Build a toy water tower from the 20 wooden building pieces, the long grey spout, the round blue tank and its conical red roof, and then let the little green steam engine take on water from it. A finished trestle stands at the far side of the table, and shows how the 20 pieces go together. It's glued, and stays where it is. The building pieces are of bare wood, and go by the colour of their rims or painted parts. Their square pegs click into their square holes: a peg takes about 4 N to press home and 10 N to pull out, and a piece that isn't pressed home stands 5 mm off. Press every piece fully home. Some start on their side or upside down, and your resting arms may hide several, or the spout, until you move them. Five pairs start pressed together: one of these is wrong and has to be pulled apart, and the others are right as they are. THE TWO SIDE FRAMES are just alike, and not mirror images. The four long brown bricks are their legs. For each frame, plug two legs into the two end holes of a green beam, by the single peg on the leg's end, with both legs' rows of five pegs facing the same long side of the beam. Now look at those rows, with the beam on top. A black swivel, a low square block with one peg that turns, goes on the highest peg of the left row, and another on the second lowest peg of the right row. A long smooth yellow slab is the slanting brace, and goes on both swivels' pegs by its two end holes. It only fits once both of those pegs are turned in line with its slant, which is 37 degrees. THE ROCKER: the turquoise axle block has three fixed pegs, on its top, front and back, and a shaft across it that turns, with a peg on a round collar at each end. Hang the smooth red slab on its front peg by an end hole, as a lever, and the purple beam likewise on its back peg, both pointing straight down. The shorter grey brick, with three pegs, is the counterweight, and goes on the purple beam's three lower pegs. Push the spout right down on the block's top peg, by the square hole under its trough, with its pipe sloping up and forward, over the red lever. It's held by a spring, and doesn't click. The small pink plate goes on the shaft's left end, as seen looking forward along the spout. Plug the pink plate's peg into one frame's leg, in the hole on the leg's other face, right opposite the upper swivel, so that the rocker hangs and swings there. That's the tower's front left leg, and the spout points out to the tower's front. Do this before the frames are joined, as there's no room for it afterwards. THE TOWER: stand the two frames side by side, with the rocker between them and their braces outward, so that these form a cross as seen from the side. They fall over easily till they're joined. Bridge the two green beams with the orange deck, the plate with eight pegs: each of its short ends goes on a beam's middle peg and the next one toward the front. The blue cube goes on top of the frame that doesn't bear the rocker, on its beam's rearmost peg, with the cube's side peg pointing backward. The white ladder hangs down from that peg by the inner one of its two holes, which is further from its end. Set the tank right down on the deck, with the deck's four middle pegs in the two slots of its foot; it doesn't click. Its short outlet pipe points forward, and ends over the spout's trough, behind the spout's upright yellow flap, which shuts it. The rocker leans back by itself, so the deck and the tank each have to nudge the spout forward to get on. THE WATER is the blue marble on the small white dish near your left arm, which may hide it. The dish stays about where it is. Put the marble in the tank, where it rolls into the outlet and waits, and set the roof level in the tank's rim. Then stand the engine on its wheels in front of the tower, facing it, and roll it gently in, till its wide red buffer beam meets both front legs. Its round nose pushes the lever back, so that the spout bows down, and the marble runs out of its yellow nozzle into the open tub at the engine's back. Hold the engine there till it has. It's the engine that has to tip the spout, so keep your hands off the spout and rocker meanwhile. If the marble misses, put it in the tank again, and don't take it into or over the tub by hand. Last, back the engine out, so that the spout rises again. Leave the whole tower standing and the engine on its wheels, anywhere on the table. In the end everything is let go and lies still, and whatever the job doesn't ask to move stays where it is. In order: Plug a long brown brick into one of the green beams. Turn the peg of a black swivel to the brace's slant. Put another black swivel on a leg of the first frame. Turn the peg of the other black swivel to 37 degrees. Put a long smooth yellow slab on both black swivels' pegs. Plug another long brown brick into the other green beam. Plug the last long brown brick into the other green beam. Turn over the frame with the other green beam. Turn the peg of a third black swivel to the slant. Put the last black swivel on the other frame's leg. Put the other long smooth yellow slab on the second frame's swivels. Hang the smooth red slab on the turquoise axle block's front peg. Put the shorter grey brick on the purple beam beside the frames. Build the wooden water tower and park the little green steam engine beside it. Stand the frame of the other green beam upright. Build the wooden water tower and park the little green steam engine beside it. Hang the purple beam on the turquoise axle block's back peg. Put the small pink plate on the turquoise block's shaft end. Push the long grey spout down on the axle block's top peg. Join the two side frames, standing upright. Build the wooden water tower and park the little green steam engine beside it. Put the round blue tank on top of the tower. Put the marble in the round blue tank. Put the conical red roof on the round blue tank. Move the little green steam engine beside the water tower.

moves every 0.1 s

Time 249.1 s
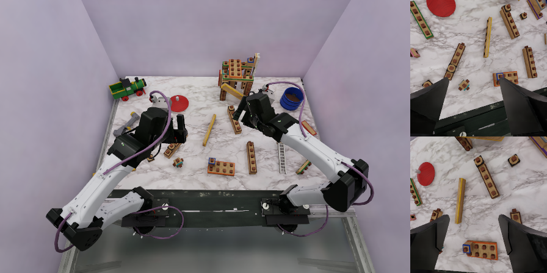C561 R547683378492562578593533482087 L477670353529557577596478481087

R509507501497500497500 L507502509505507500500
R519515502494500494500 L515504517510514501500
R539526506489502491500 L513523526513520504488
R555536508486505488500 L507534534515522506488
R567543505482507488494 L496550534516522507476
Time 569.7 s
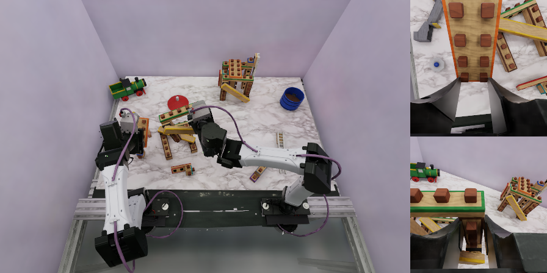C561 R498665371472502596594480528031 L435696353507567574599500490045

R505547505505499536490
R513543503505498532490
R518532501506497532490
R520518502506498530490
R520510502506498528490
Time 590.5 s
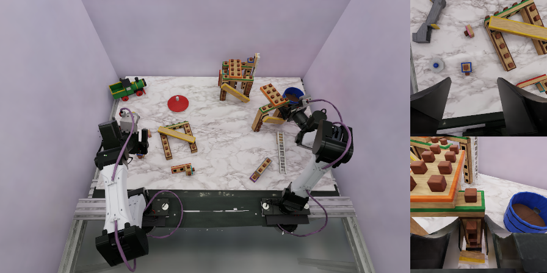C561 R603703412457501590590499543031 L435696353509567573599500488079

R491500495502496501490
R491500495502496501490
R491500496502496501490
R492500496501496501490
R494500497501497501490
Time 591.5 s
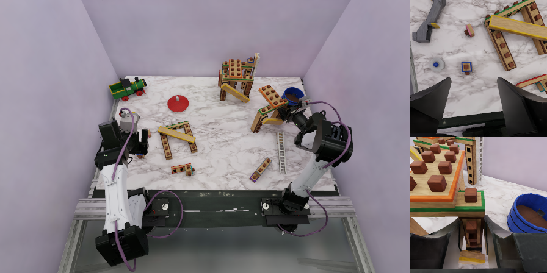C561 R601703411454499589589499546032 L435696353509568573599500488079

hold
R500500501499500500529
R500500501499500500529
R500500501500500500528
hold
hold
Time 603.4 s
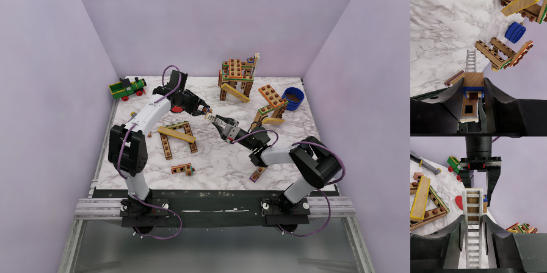C561 R515684376414484549547436561031 L507688392557573537547434559031

R501495506 L499502499
R500500502 L499502499
L499502499
L499502499
L499502499
L499502500
L499502499
L499502499
L499502499
L499502499
L499502499
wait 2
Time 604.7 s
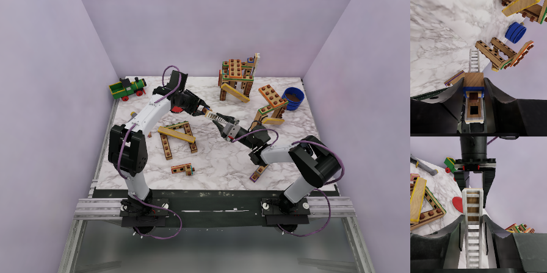C561 R515683377415483549547435560031 L507688392557574537547434559031

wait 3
R499500501
R497500502
R497500502
R498502502
R499504501
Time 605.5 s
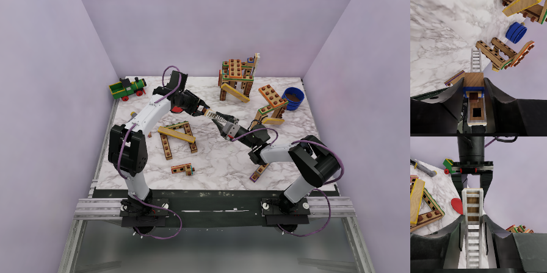C561 R515682378415483549548435559031 L507689391557574537547434559031

R500505500
R500505500
R500504500
R500504500
R500503500
R499502500
R498501501500499500490
R498501502
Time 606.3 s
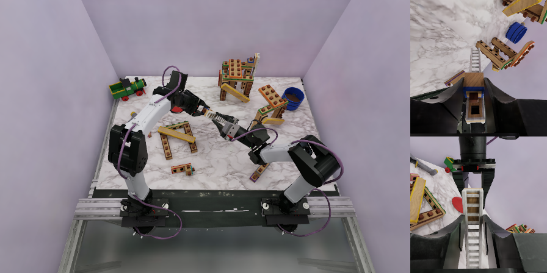C561 R515683378415484550547435560031 L507689391557574537547434559031

R497501503
R498499502
R499496501
R499496500 L502498499
R500495500 L502498499
R499495500 L502498499
R500495500 L502498499
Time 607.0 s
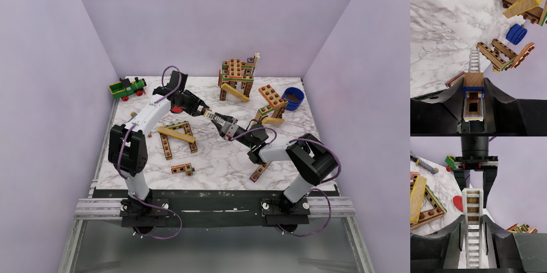C561 R514685379414485549546436561031 L506689392555574537548435559031

R499495500 L502498499
R500495500 L502498499
R500496500 L501498499
R500497500 L501498500
L501498500
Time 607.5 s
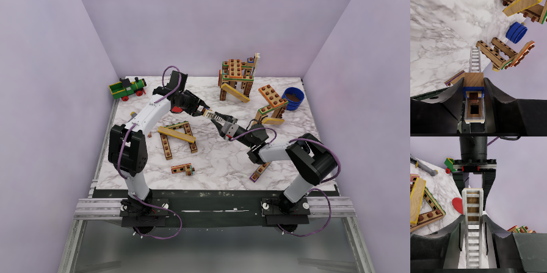C561 R514683379414483549547435560031 L507689391557574536547435559031

hold
L499500502
L499500502
L499500502
L499500502
L499500502
L499500502
L499500502
L499500502
L499500502
L499500502
L499500502
hold
R498505503499500499490 L505498494498502498490
R495509506497500498490 L510495486496506495490
R495515506496501497490 L518492475493510492490
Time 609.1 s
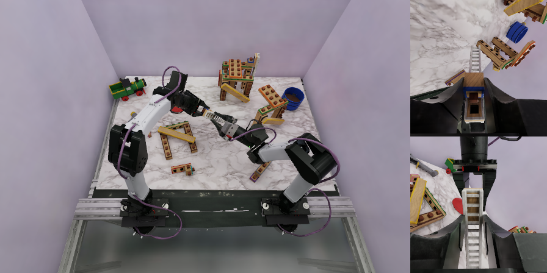C561 R513684379414483548546435560031 L507689391557574536548435559031

R495520507494501495490 L526487465491513489490
R497523507492502494490 L531484459490516487490
R498526508491502494490 L536481452489518485490
R498526508491503494490 L535481454489518485490
R498525508491503494490 L534481454489518485490
R498523508492502494490 L533482458491517487490
R498521508493502495490 L532484462493515488490
R498514507495502496490 L523488475496511492490
R499507506498502498490 L514492487499506496490
R500502504499502499490 L506495496500503498490
R501498503500501500490 L498498505502500500490
R501498503 L499498504
R501498503 L500498504
R500498502 L501498503
R500498502 L501498503
R500498502 L501497503
R500498502 L501497503
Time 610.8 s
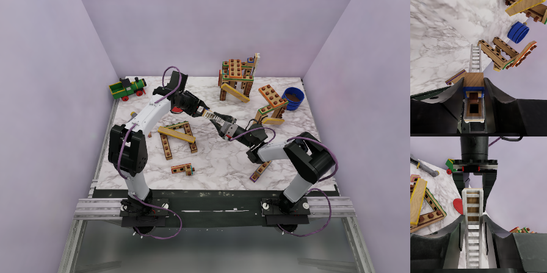C561 R513684379414483547546435561031 L507689391556575535548436560031

R500498502 L501498503
R499498502 L501498502
R499498501 L502498501
R499498501 L503498501
R500498501 L503498500
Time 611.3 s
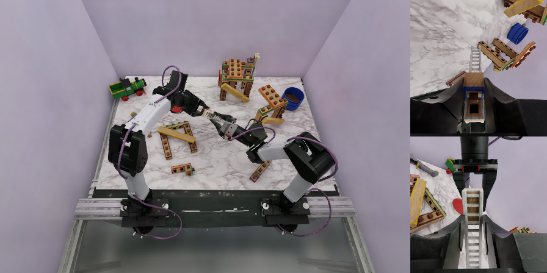C561 R513684380414483548546435561031 L506689391556575536548435559031

L502499500
L502499500
L502498499
L502498499
L502498499
L502498499
L502498499
L502498499
L501498499
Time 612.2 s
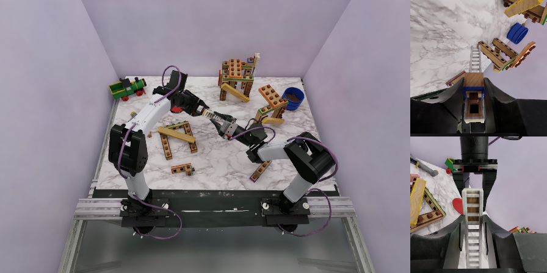C561 R513684380414483548546435561031 L506689391556574536548435559031

hold
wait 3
R500504502499501499490 L506497490497503497490
R499508504498501498490 L512495481494507494490
R499513506496502497490 L522491467490512490490
R499517508494503496490 L532486452486517486490
